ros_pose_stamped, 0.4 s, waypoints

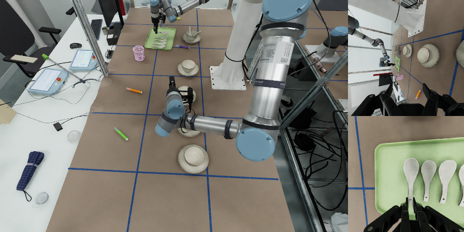R 625 -599 39, 3 -16 -99, 9 98 -16, 16. L 425 377 271, 10 -89 -45, -6 44 -89, 87. Camera 385 1103 1016, 2 -57 -82, -100 -4 0
right_pose: {position: {x: 0.6247, y: -0.5990, z: 0.0395}, orientation: {x: 0.043, y: 0.996, z: -0.080, w: 0.020}}
right_gripper: {position: 0.0163}
left_pose: {position: {x: 0.4246, y: 0.3770, z: 0.2706}, orientation: {x: -0.051, y: 0.849, z: -0.525, w: 0.027}}
left_gripper: {position: 0.0870}

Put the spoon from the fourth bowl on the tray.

right_pose: {position: {x: 0.6250, y: -0.5996, z: 0.0210}, orientation: {x: 0.042, y: 0.995, z: -0.087, w: 0.015}}
right_gripper: {position: 0.0293}
left_pose: {position: {x: 0.4247, y: 0.3771, z: 0.2705}, orientation: {x: -0.051, y: 0.849, z: -0.526, w: 0.027}}
left_gripper: {position: 0.0876}
